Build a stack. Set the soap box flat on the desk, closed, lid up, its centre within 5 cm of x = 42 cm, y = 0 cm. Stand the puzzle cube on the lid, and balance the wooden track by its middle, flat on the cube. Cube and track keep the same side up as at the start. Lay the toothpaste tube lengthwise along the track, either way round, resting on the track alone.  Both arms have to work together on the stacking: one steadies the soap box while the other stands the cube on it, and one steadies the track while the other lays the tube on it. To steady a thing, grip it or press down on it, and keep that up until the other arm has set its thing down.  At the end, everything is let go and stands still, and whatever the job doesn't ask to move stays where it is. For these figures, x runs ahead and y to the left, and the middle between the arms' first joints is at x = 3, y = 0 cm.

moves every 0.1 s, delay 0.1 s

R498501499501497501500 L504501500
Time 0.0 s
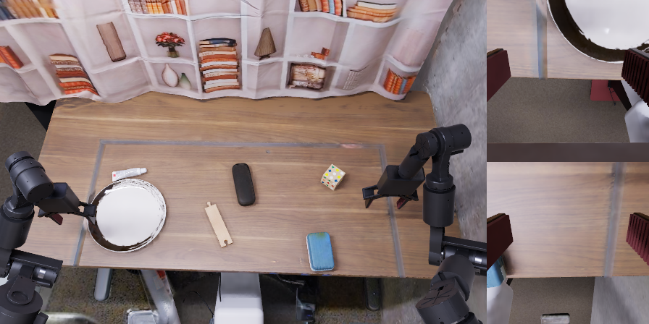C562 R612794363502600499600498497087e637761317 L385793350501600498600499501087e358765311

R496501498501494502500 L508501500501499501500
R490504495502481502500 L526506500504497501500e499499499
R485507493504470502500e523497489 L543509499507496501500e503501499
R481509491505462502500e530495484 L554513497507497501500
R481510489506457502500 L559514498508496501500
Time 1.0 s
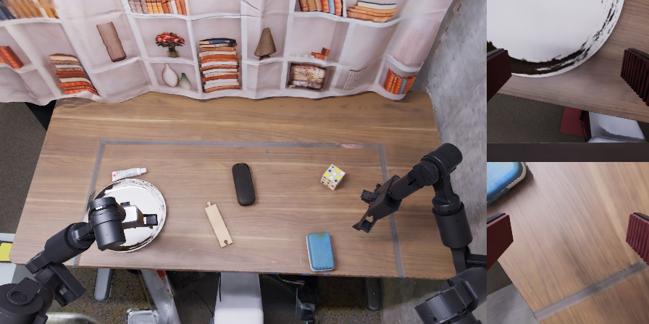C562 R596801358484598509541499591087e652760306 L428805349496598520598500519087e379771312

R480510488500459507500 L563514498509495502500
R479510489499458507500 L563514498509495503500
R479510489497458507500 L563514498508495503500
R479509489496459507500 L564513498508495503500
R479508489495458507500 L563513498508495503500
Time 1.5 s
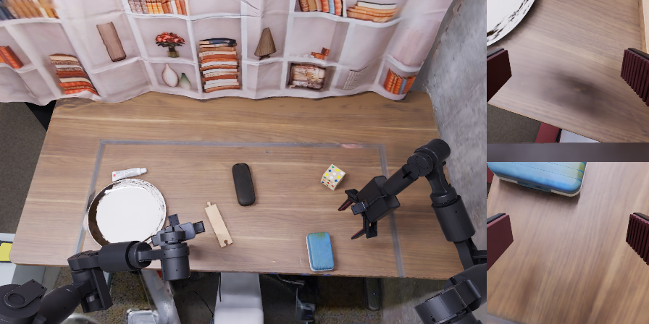C562 R586806353472596492469499595087e656756306 L457812348490594532595500530087e402772312

R478508490494458506500 L563513498508495503500
R478508490493458504500 L562513498508495503500e556477502
R477507490492458503500 L551510498506496503500e547474506
R477507490492458502500 L540506500505498503500
R478506491493462501500 L523502500503498502500
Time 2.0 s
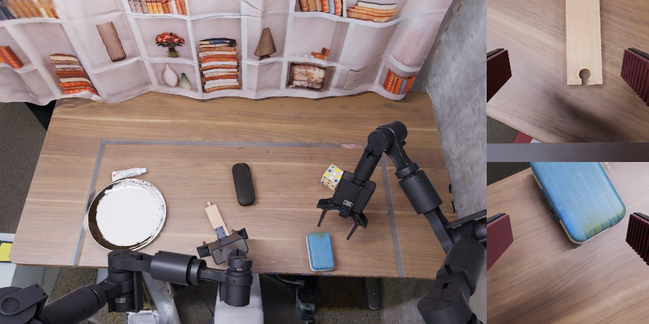C562 R575812347484590460407499536087e639749324 L489820347481588544591500540087e429764311

R480505492493465500500 L509500499e510486509
R487502494496478500500 L502498500e501486516
R491500496498490499500 L500497502
R497499498499495499500 L500498501
R498499499 Le499496505
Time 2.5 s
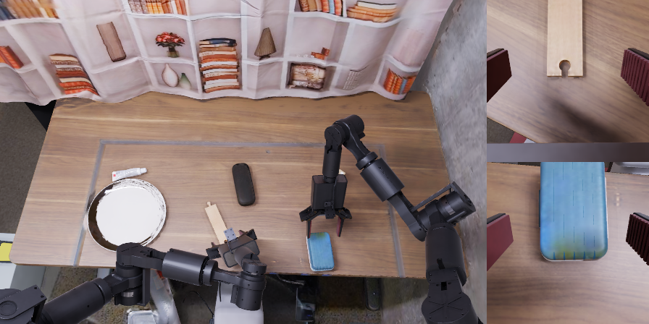C562 R569815345503587451400500493087e621746333 L493821347479587545591500542087e435759313

R499499499 Le499496505
R499499499 L499498501
R499499499
R499499499
hold
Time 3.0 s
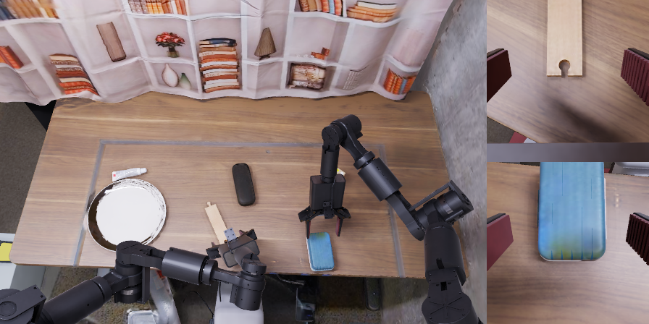C562 R569815345504587451400500492087e620745333 L493821347479587545591500542087e435758314

hold
hold
hold
R498502500500501500500 L498503503500501500494
R497505500 L495506506500501500494
R498515500 L495514505500500500494
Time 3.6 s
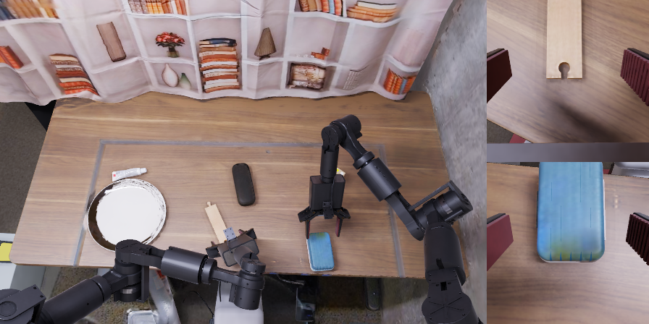C562 R568815345504587450400500493087e620746333 L493821348480587545591500541084e434758315

R499523500 L498520502500500500487e495495509
R500525500 L499519500500500500487e497492510
R500524500 L498513503501500501487
R500519499 L499509501500500501490
R500514499 L499506500500500500494
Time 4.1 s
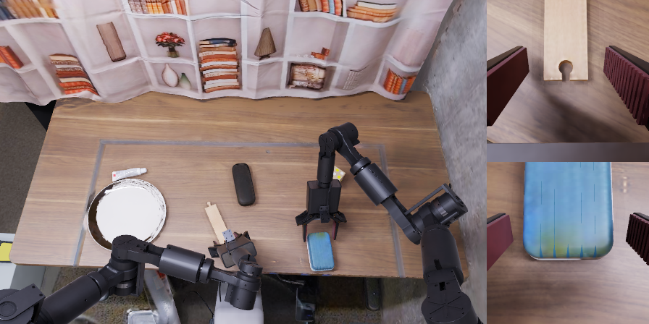C562 R568825345503587451400500493087e618748332 L492829349480587546591500541063e432757318

R500508500 L500503500500500500495e499491509
R500505500 Le501488511
R500502500500500501494 L500499502500501500494
R500501499499500501494 L500499502500500500494
R500501500500501500487 L500500501500500500487
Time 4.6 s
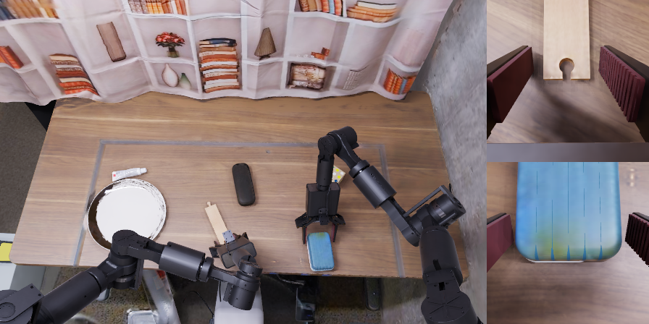C562 R568829345503587450400500493084e618750331 L492830348480587545591500541054e432755320

R500500500500501500487 L500500500500500500487e500496504
R500500500500500500487 L499500500500500500487e500496504
R500500500500500500487 L500500501500500500487
R500500500500500500494 L500500500500500500487
R500500500500500500494 L500500500500500500494
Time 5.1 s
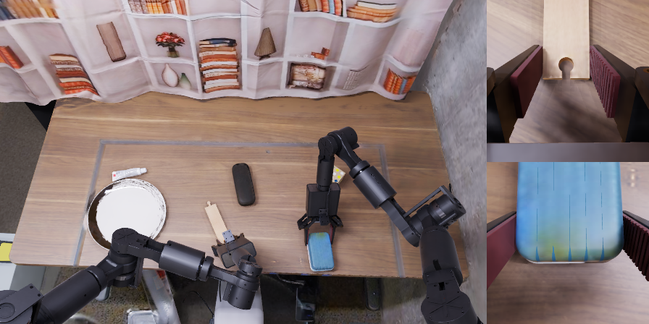C562 R568829345503587450400500493073e618750331 L492830349480587545591500541039e432754321

R500500500500500500494 L500500500500500500494
R500495500500500500504 L500496500500500500494
R500491500 L500491500500500500504
R494484501500504500500 L494484500500503500500
R489478502500509500500 L488479501500505500500e485490517
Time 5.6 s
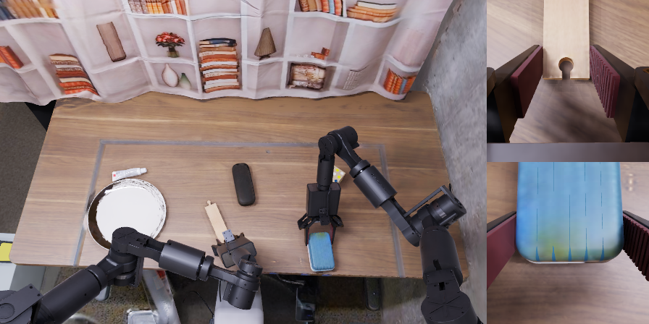C562 R568827344503586450400500495073e618750331 L491828348480587546592500540039e430753322

R471486504500521500500 L470488503500512500500e458496524
R456495505500533500500 L455498505501519500500
R446500506500539502500 L448505504500519500500
R443501506500542502500 L452505503500517500500
R442502506500542502500 L468504503500510500500
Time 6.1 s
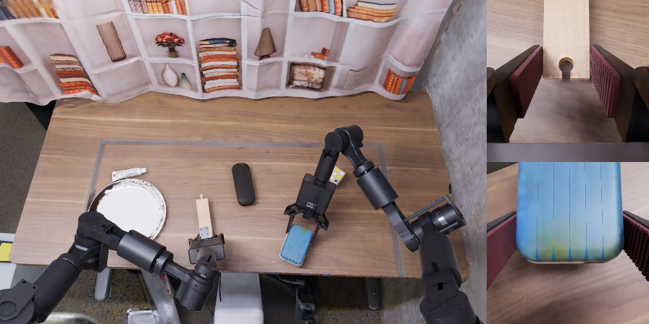C562 R549822348478587456412502548073e618755327 L475824350494587549599499514039e408753331

R442502506501542502500 L484503502500504500500
R442501506501542501500 L495501501e493507495
R442501506501542501500 Le498509493
R447501506501538501500
R452501504501534501500
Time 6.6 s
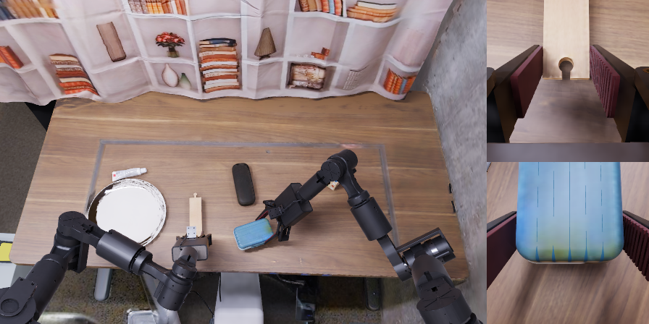C562 R522822352454587483467501594073e615770313 L468825351497587550600499507039e397754332

R468500502501521501500
R482499499502509501500
R493500500501504500500
R498500500 Le500505496
Le500505496
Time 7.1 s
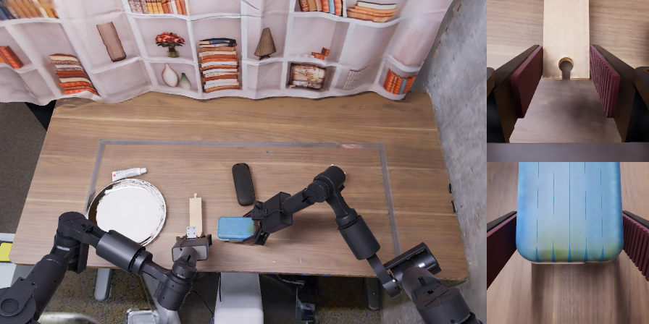C562 R508822355450586501502500600073e607777304 L469825351497587550600499507039e397754331

hold
hold
hold
R500503500 L500503500
R500507500 L500507500
R500511500 L500510500
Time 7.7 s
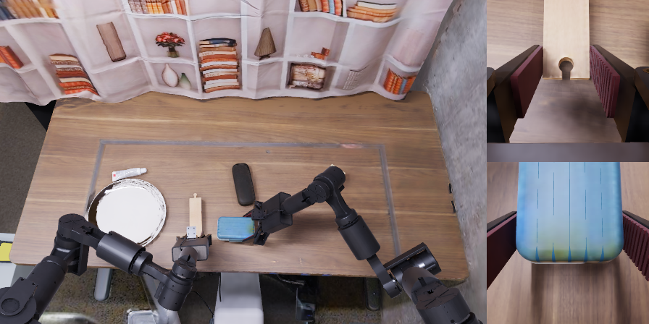C562 R508823355450586502502499600073e607777304 L469826351497587550600499508039e396755330

R500514499 L500511500
R500513499 L499509500e499509493
R500510499 L499506500e499509492
R500505500 L500504498
R500503500
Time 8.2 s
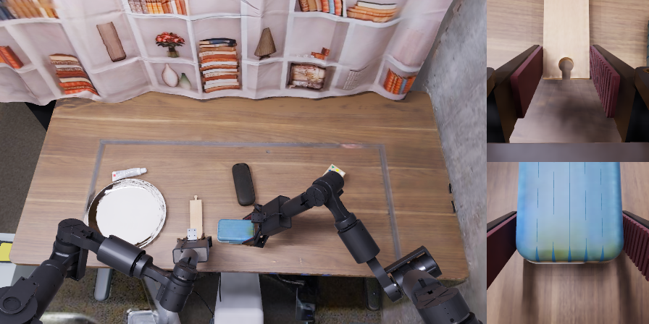C562 R508828354450586502502499600073e608778302 L468830351497587550600499507039e395758328

R500501500500500500514 L500500500500500501519
R500501500500500500514 L500500500500500501519
R500501500500500500512 L501500500500500500516
Le499504496
Le499504497
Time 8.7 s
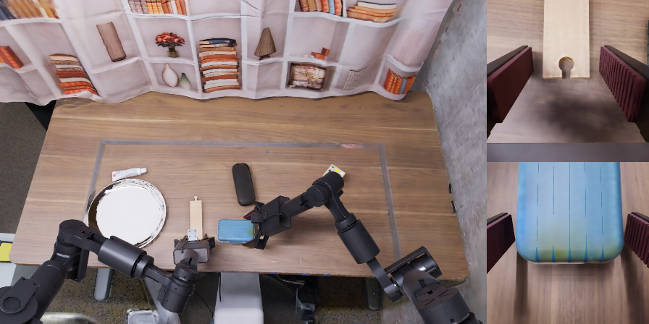C562 R508829355450586502502500600085e608778301 L469830351496587550600500507057e396758328

hold
hold
hold
R502496500 L500497499
R504492500 L500494497
R512483502 L501482490500501500500
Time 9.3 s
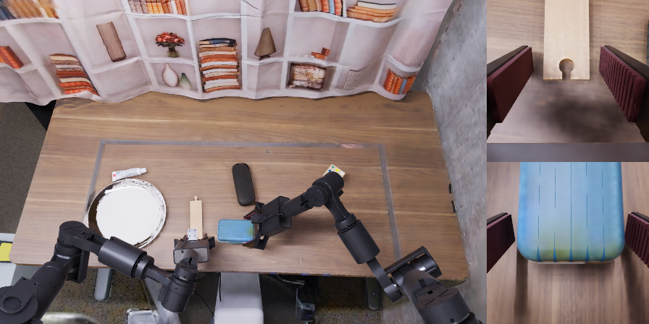C562 R508828354450586501502499600085e609778302 L468830350496587550600500508057e396759327

R520475504500501500500 L503472484
R531477515500505499500 L510469485500512499500e502501500
R539483524500508497500 L514470488500521500500e491497503
R546490532500510496500 L518481498500531499500
R549494536500512497500 L521492507500539499500
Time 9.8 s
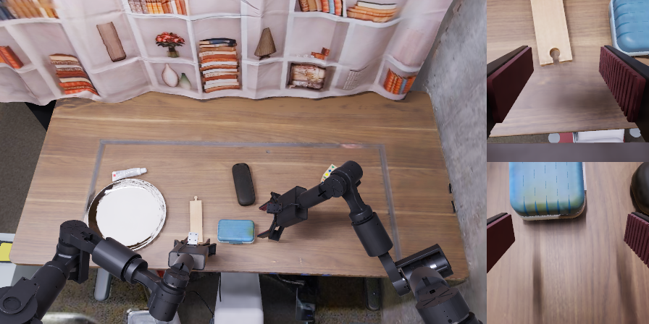C562 R522819361452588505510500600085e615776305 L473817344508587549599500484057e394757328

R550495538500513497500 L518497515500540499500e441484503
R551496538499513496500 L518500515500541499500
R551496538499512496500 L518501515500540499528
R551495538499512496500 L517500517500540499528
R551495538499513496500 L518499518499539499522e477472507
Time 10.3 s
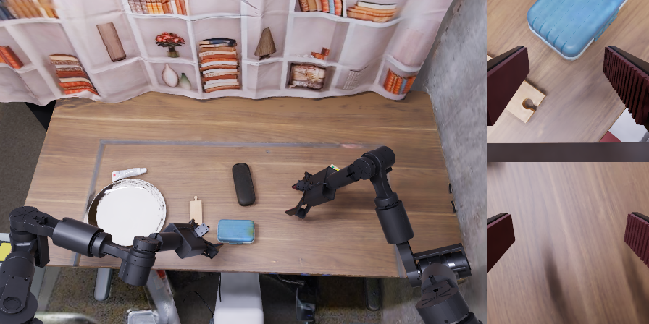C562 R548817379460591513531500595085e624771309 L485817347541587528556501417071e370745333

R551495537499513497500 L518499519499538499506e494476510
R551495537498513497500 L517499515499531499500
R551495538498513497500 L514498513499523499500
R545495535499512497500 L508498507499513500500
R541496531499510497500 L504498504499503500500
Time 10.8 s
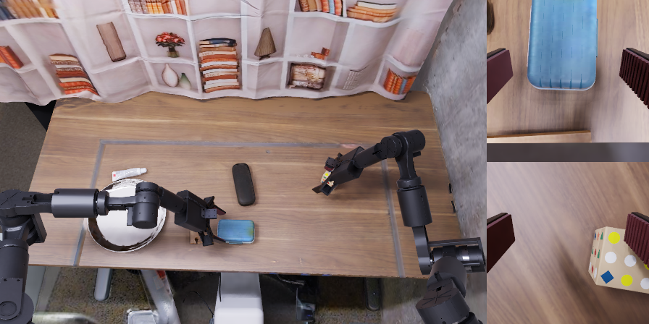C562 R573815397468593519552500586085e631765315 L493817354550587501501501400085e368734338

R526497520499506498500 L502499501
R514497511499504499500
R505499504
hold
hold
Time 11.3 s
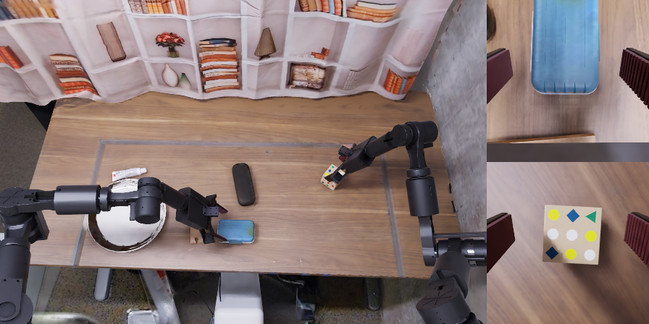C562 R583813405472594520559500581085e633762318 L493816355550587500499500400085e369733339

hold
R503502499501503500494 L499503501500501500500
R505505499501507500494 L499506503500502500500
R504516499500505500492 L499515502
R501524499 L500523500
R500526499 L499525499
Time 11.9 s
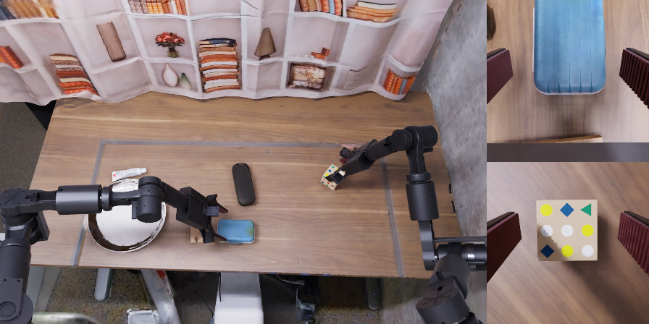C562 R585817405474594523564499577077e633764316 L493820356550587499497501400085e369734339

R499525499 L500522499
R500519499 L500516499
R500514499 L500511499
R500509499 L500506500
R499505499 L500503500
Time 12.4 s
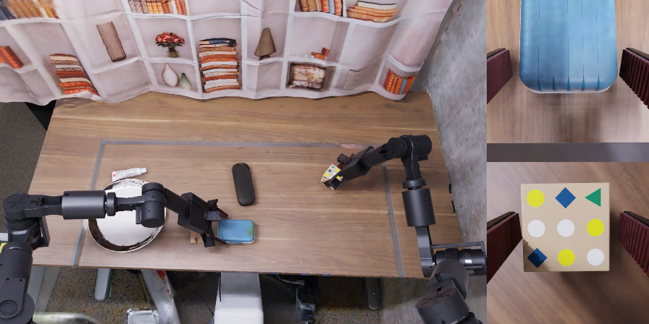C562 R585826405474594523564499577077e632767312 L493828355550587499497501400085e370738337

R500503500500500500494 L500501500500500500494
R500501500500500500494 L500501500500500500494
R500500500500500500488 L500500500500500500488
R499500500500500500488 L500500500500500500488
R499500500500500500488 L500500500500500500488
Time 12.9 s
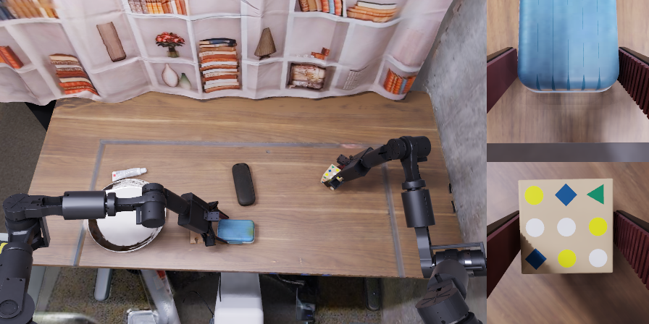C562 R585827405474594523564499576067e632767312 L493829355550587499497501400077e370738337

R500500500500500500488 L500500500500500500488
R500500500500500500488 L500500500500500500494
R500500500500500500494 L500500500500500500494
R500495500500500500494 L500500500500500500494
R500491500500500500494 L500500500500500500504
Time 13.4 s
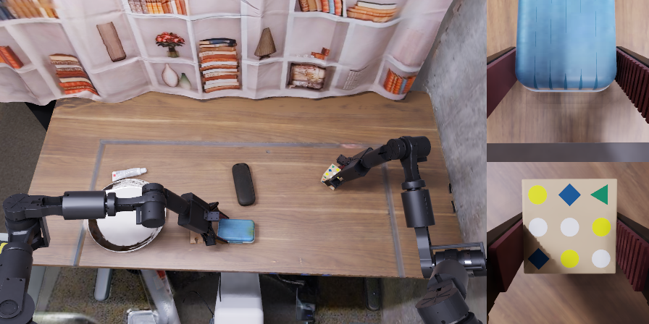C562 R585827405474594522564500577055e632767312 L493829355550587499497501400073e370738337

R497477498500499500504
R493465496500498500500
R476468487501494500500
R461477478501491500500
R449487469500488501500
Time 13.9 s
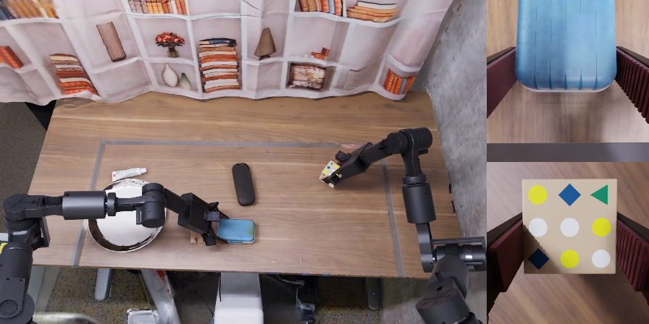C562 R579816401473594521560499580055e631765315 L493829355550587499497501400073e370738337

R444494465500486501500
R441497463500486500500
R441497464500486500500
R441496464500485500500
R441497463500486500500
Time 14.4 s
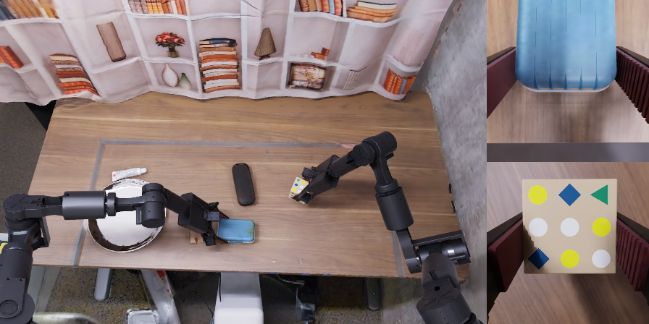C562 R550813383468594514540500592055e621767316 L493829355550587499497501400073e370738337

R440497463500486500500
R440497463500486500500
R441496464501486501500
R441496463500486501500
R445497465500487500500
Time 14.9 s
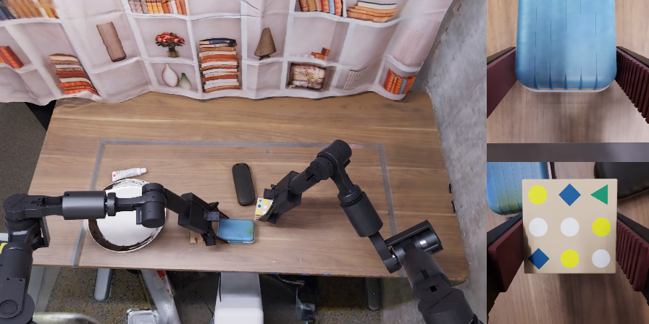C562 R520812365466594506516500599055e605767318 L493829355550587499497501400073e370738337

R448497468500488500500
R466497479500492500500
R481498489500495500500
R493499496
R498500499
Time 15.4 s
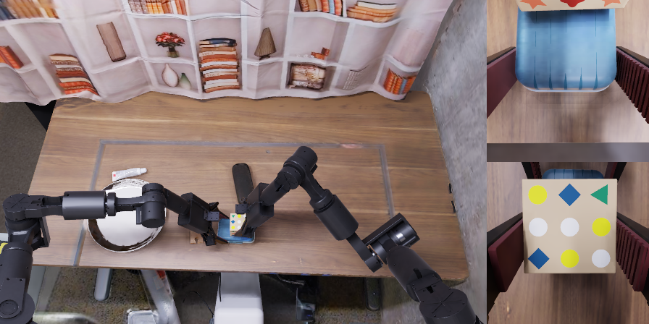C562 R502811354466594500501500600055e593765318 L493829355550587499497501400073e370738337

hold
hold
R496503500
R492506500
R494510499
R497513499
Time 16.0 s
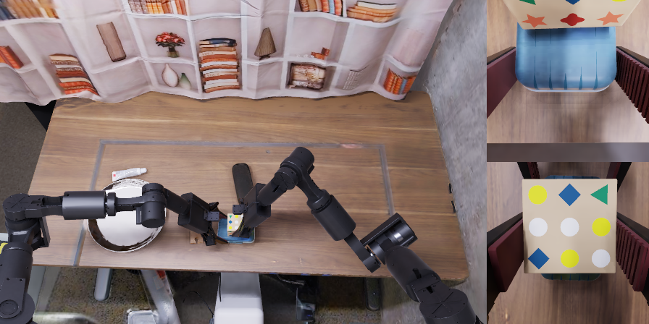C562 R500812354466594500501500600055e592765318 L493829355550587499497501400073e370738337

R499511500
R500508500
R500505500
R500503500
R500501500500501501522
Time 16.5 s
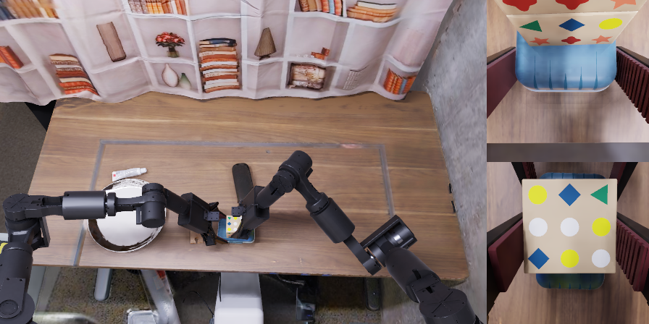C562 R499816354466594500501500600055e592766317 L493829355550587499497501400073e370738337

R500501500500501501522
R500501500500500500518
R500500500500500500505
hold
hold
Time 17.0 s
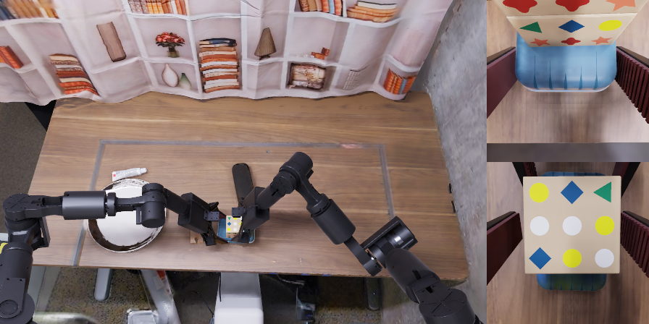C562 R499817354465594500501500600076e592767316 L493829355550587499497501400073e370738337

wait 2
L500500500500500500514
L501500500500500500513
L500500500500500500511
L500500500500500500505
hold
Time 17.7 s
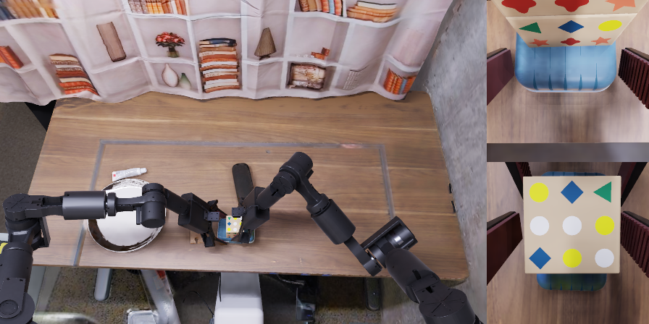C562 R499817354465594500501500600076e592767316 L493829355550587499497501400084e370738337

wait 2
R501496500
R502493500
R506479500 L498497499
R510467500500502500500 L496494500
R500464500501514503500 L489481501
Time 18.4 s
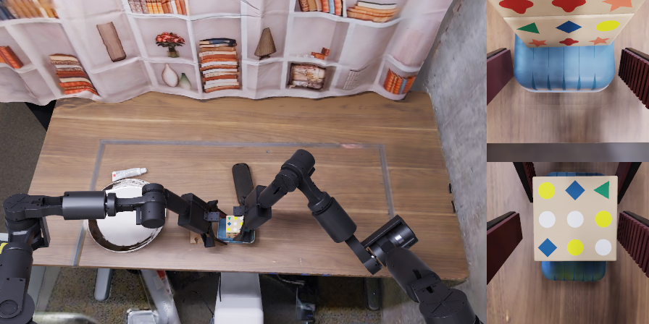C562 R501814353465594500501500600076e592766317 L493829355550587499497501400084e370738337

R490466499501524506500 L480470503
R474478497503533509500 L467469514500499501500
R464490494504540509500 L456472523500498502500
R458495491506542509500 L450485534500496503500
R457497492508542508500 L448496541500495503500e476493489
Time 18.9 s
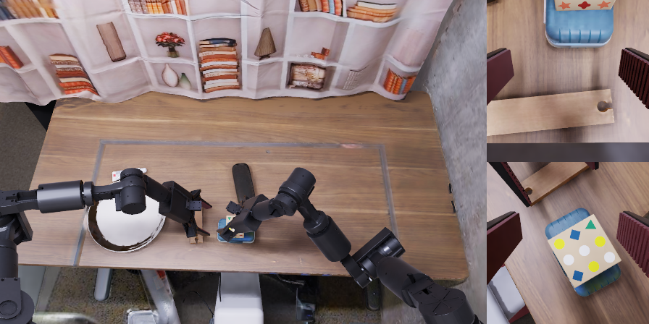C562 R492800354462589526558501582076e583770309 L478817361548588499498500400084e359730336

R457506491510542506500e456494472 L447502544500494503500e481497489
R457513490510542505500e449483476 L447504543499494504500
R462526493510535502500 L448505543499495504494
R466537492509529500500 L448504543499495503494
R481537498507516498500e465436543 L448504543499494503494
